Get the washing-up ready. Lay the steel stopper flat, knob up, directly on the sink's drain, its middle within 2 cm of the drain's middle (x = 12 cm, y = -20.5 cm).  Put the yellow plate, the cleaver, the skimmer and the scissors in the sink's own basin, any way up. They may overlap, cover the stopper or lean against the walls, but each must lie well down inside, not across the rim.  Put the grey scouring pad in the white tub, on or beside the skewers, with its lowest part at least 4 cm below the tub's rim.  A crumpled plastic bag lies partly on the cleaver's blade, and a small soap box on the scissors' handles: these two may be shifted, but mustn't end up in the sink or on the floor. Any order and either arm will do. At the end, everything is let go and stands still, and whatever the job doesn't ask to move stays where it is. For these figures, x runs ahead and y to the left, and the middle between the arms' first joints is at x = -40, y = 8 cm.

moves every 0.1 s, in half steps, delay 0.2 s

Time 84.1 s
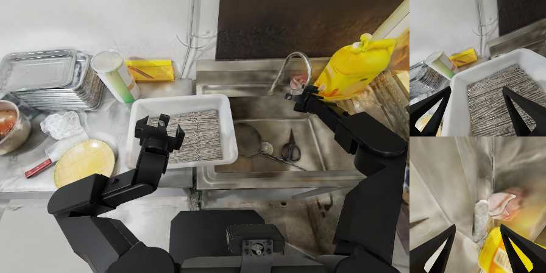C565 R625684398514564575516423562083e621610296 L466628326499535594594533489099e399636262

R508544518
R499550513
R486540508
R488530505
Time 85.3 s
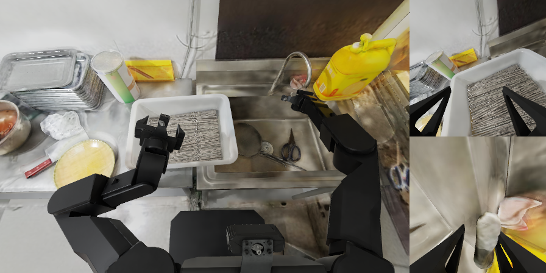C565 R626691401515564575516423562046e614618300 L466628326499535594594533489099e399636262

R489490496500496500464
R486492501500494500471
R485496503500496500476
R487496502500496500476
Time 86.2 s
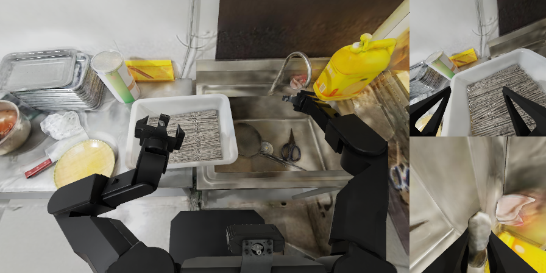C565 R626689399515565575516424563024e618615297 L466628326499535594594533489099e399636262

R497438468
R497436461
R492456474
R485480494
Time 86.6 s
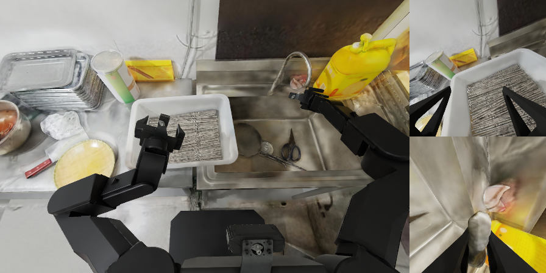C565 R629677393515565575516424563024e627607292 L466628326499535594594533489099e399636262

R481500501
R477500503
R478500501
R480502502
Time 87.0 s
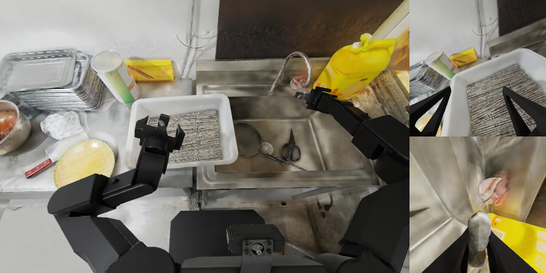C565 R632673391515564575517424562024e632603288 L466628326499535594594533489099e399636262

R480500502
R482500503
R482500503
R482500503
R482500503
R482500503
R482500503
R487500502
R495500501
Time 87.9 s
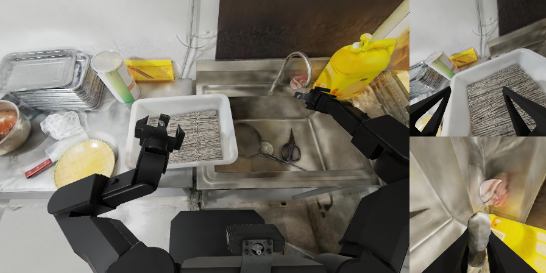C565 R631673391515564575517424562024e632603288 L466628326499535594594533489099e399636262

hold
hold
R496494470498494499490 L480500498499504506460
R493488440499488497490 L460498493498508512460
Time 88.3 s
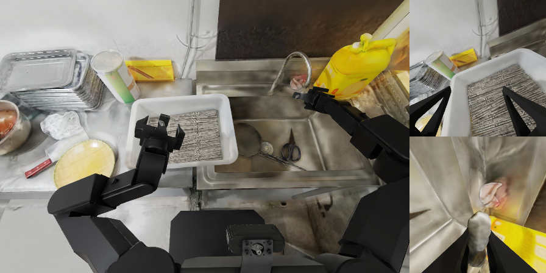C565 R629674391514565575516424563024e633603287 L466628326499535594594533489099e398635261

R489482422500484500490 L436494491500502516460
R512490442500492500490 L459496491501502510474
R501494445500492500490 L469504489498506508490
R493490436499488497490 L466504487496510511500
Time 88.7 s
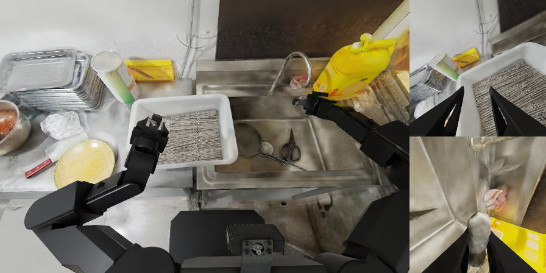C565 R626671382508565576510424564024e639600281 L459627325500536593590540485044e391629252

R478484425500482500490 L439498486497504517500
R500490447499490502490 L458498492499502509500
R501494445497492501490 L459502495499502509500
R487488437498488499490 L457506494498506512500
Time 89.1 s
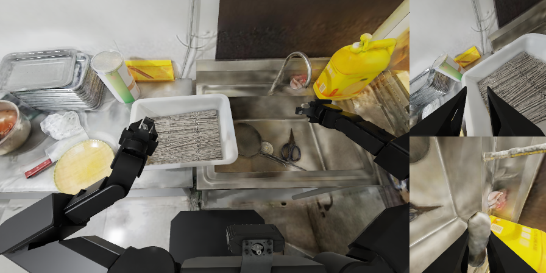C565 R623669371502564577503423564024e646598272 L452627323503537593586547478038e386621240

R471478426500484500490 L430504494496500519500
R491488447500492500490 L450502499497498510500
R479490456497492501490 L454504499498500508500
R461482455497488501490 L455506497496506511500
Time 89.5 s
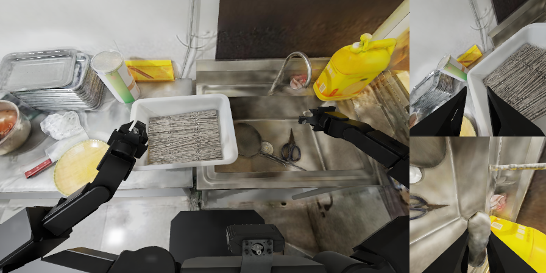C565 R620667360496565576497424564024e652596263 L445627322505538592580554473038e383612229

R445468450499484502490e518498464 L428504493495500518500
R472478464500492500490 L447498500498498508500
R468478479501496503490 L453506498497500510500
R452482479496494500490 L455508495498506512500
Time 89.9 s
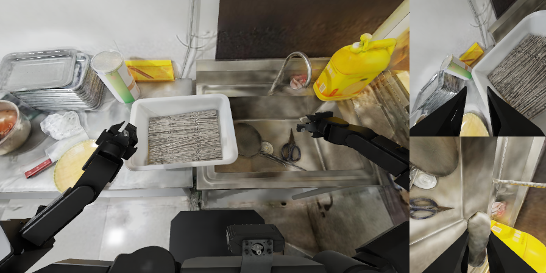C565 R612663352490566574491425566024e654595258 L438627320507539592574560469038e382603219

R430472478495490504490 L432508491496500516500
R450470490500492504490 L447506495495498509500
R444470493501492503490 L456514493493500508500
R440472489497494501490 L453516489496506511500
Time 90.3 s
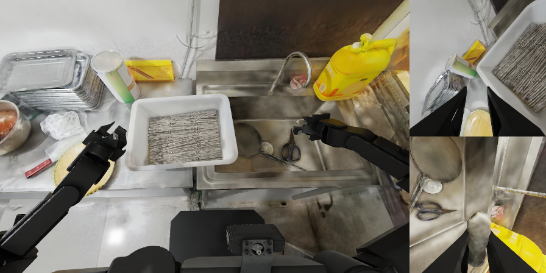C565 R605660347488568572489427567024e654595257 L430626319508540591567566466038e383595211

R422464488498490503490 L435514486496502516500
R443468495501492503490 L444510493496496511500
R450472494499492502490 L455512490496500511500
R443472491496494502490 L456518484497506514500
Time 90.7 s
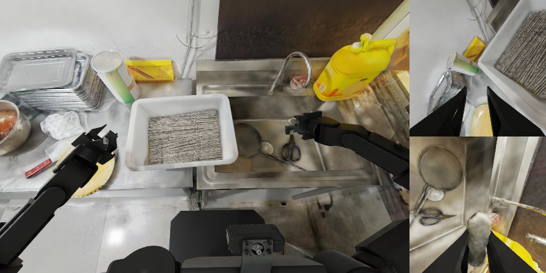C565 R594656346484569570487428568024e652592261 L423627317510542590561570461038e385589206

R424462491499490502490 L436518479496502516500
R442472492499492502490 L450512487494498510500
R449474492499494502490 L454518483494500510500
R444472489496494502490 L458520476498506512500
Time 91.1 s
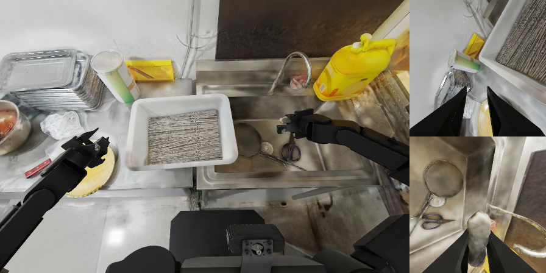C565 R583651344481571568484429569023e649590266 L417628314511543589553574458038e387583201

R426462488498490503490 L442526469494502515500
R444470493501492503490 L456518480494498510500
R451476493499494502490 L462522478497500510500
R445474492495494501490 L463526472498506512500
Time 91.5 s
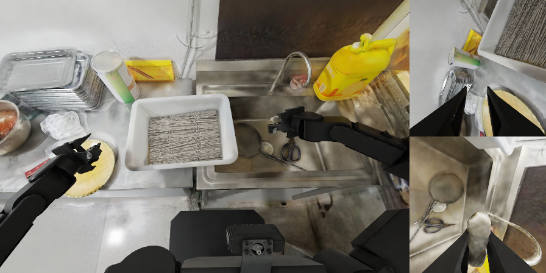C565 R572647342478572566481431570023e644587271 L410631310511545588545577455038e390578198

R424464491497490501490 L447532463492502514500
R447470495502494501490 L460520477495498509500
R452478495499494502490 L467522474495498509500
R442482492495494501490 L468526468496504511500
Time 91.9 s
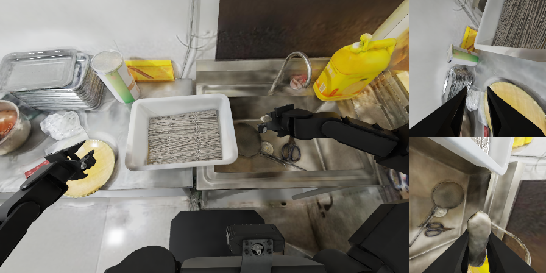C565 R560643340475574563478433571023e639584276 L405634305512547588537580452038e392575195

R428472498496494502490 L459530458495504513500
R444476500499494502490 L465522473495500509500
R456482509499498502490 L469524470496500507500
R448484510495500501490 L471526467497504510500
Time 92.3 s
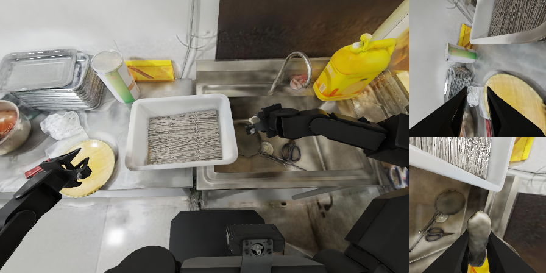C565 R548640337471576558474435571023e631581282 L400638300512548587529582450038e394572193

R433482512495498501490 L461534455494500510500
R445482508 L470520471498500508500
R454486513496500502490 L471524470496500507500
R448492514492500502490 L471524467499504511500
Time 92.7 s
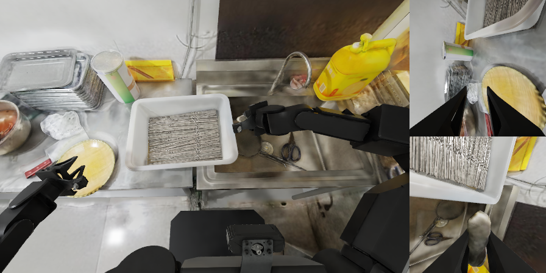C565 R537639337469578555471438573023e623578288 L396642294512550586523583449038e395570192

R431490520495498501490 L461530455496502511500
R444492509 L469518470496500507500
R453494510495500501490 L470518471495500509500
R448498514490500501490 L471522467499502511500
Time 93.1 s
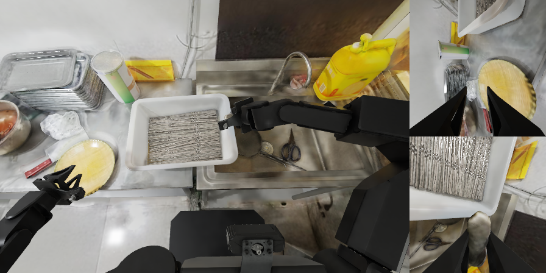C565 R525638338467580551469440574023e613577294 L393647288513551585516583447038e395569192

R434496522493500500490 L463530456496502511500
R446498510 L470520469496500507500
R453508510495500501490 L469516470498500508500
R448518514492500502490 L468520463499504511500
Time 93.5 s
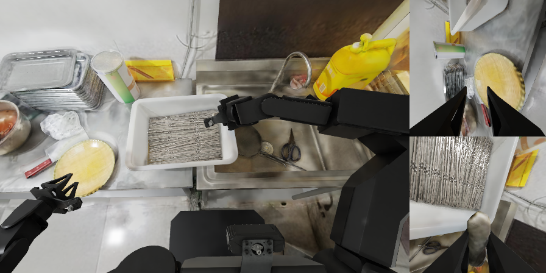C565 R514638339467582547467444576023e602575298 L389652282513554584509583445038e396569192

R438528520489500503490 L461530455496502511500
R450528503490498501490 L469518470497500510500
R468540507493502500490 L474518476498500508500
R472554509495504501490 L474522476501502510500
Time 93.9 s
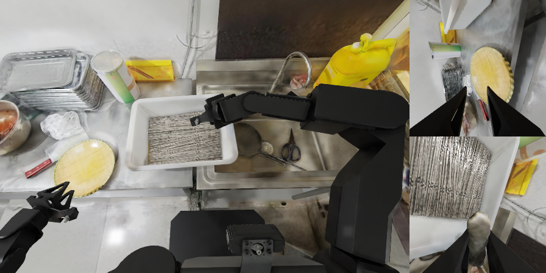C565 R503640340466583543465446577023e592577301 L385656276512555582503583444038e396569192

R469572514493504500490 L470534469499502509500
R476558502492500498490 L477522480
R486556504 L484526491498500503500
R496564511 L487528495500502504500
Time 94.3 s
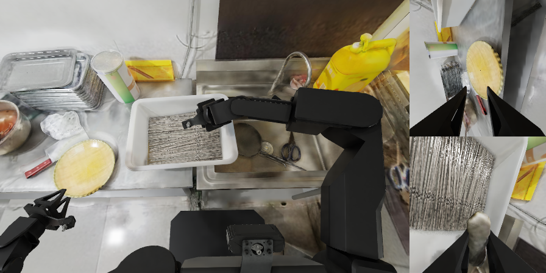C565 R496649341465585540465448578023e585582305 L381660271511556582496583444038e395570193

R497582510 L486536492500502504500
R497570501 L487526495
R494552499 L489522499
R498542508 L493518505
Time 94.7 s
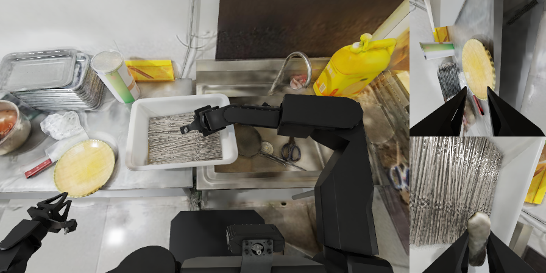C565 R494660341465585540465449579023e581589307 L379666269511557582494582444038e393573195

R500546507 L496520507
R501546503e485520505 L497516505
R498536503e486512504 L495512504
R501528505 L494512503
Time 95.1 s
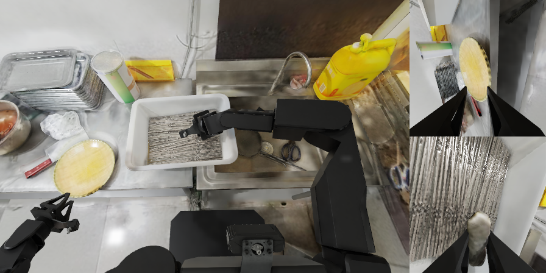C565 R493667342465585540465449579023e579593308 L379669269510557582494582444038e391576196

R503526506 L495508504
R504528505 L495510504
R502530504 L495508504501502503500
R501528503 L495510504
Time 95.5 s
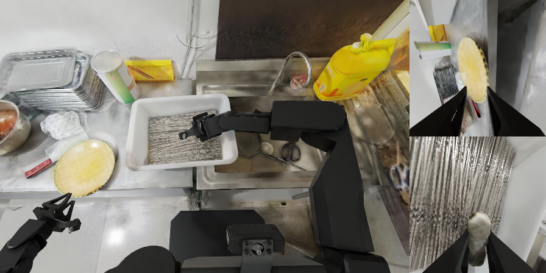C565 R492670342465585540465449578023e577594308 L379671269510557582494582443038e390577198

R502522504 L495506504
R502518504498502499526 L496504502
R504516505498502499526 L496502502
R505516503498502499521 L496502502
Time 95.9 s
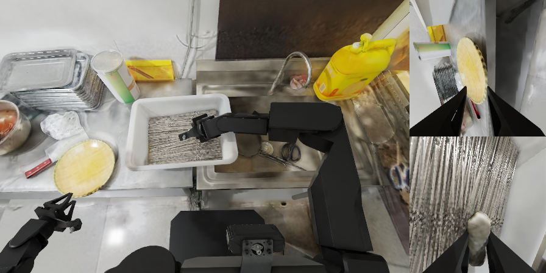C565 R491672342465585540465449579024e576596309 L379672269511557581493582443038e390578198

R505514503 L496502502
R505514503 L496500502
R505514503 L496500502
R505514503
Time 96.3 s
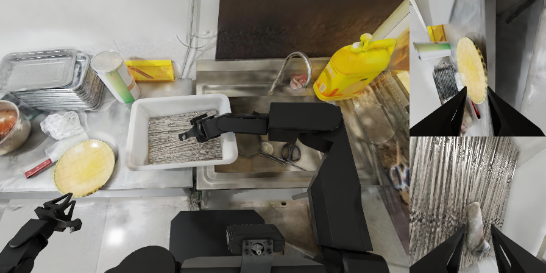C565 R491672342465585540465449578047e576596309 L379672270511557582493582444038e390578198

R505514503
R505510503
R502504504
R501500503
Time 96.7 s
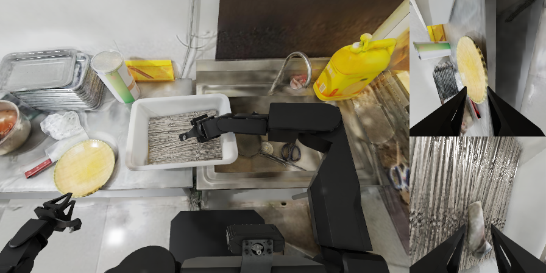C565 R492674342465585539465449579047e576596309 L378672270510557582493582444038e390578198

hold
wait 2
R505472499 L488512500
R509442496 L478524499
R512426495 L475530495
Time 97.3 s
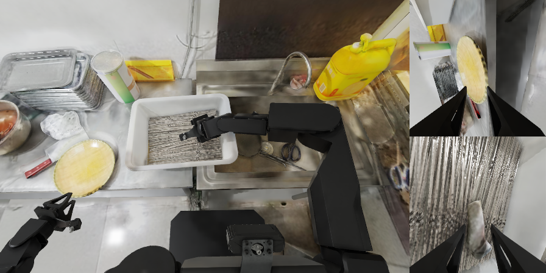C565 R492674342466585539466449579047e576596309 L378672270510556582492583444038e389579199

R507406500504500505500 L476526498
R514408499 L475522504
R514418496 L480520507
R510416494 L489514512
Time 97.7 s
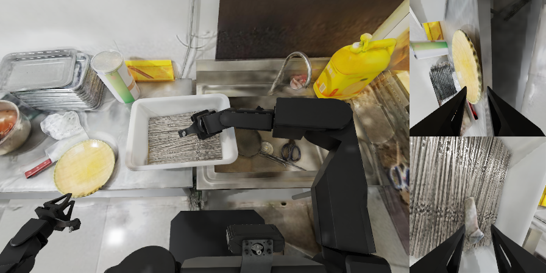C565 R493663341466586539466450580047e579589307 L374677270511557582492582444038e387583202

R513414494 L495508518
R514416496 L500504521
R509442501 L502502529
R504472498 L501502535
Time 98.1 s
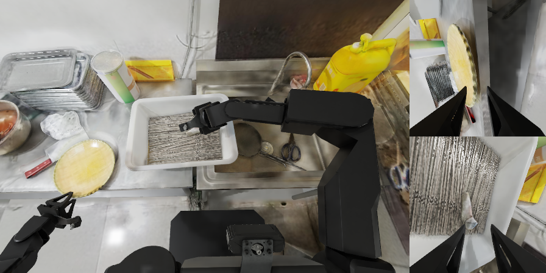C565 R495650340466586539466450580047e582582305 L373681272511558581492582443038e386586205

R501490494 L499500525
R501490494 L498496512
R501490494 L495494501500496500462
R501490494 L496494500500496500462
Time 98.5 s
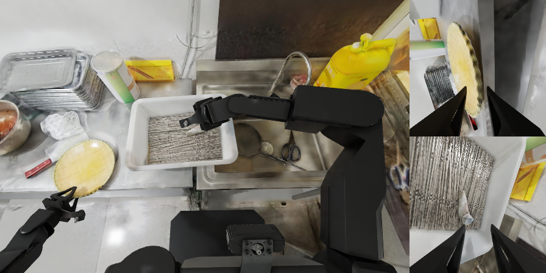C565 R496646341466585540466449579047e583579304 L374682277512557581492582443038e385587207

R501490494 L500494500501500498477
R501490494 L500500496498500499492
R502490497 L499506490497498498493
R503490499 L499506490497498498493
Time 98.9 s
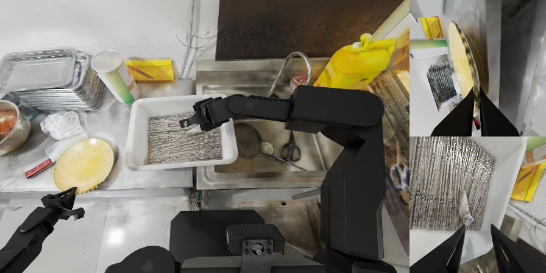C565 R496646340466585540466449579047e583579304 L373680279511556582492583445008e385587207

R502492501 L499506490496498500493
R500494500 L497484489503498499493
L498460487508500498493
L495438485511498497494
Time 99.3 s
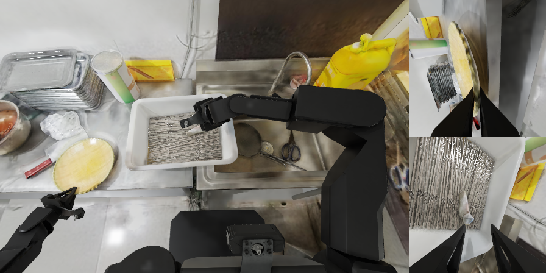C565 R496645340465585540466449579047e584578304 L373680279511555583492584446007e386587206

L494424490513498498495
L501410503515500497495
L505404512515500497495
L506406510514500499495
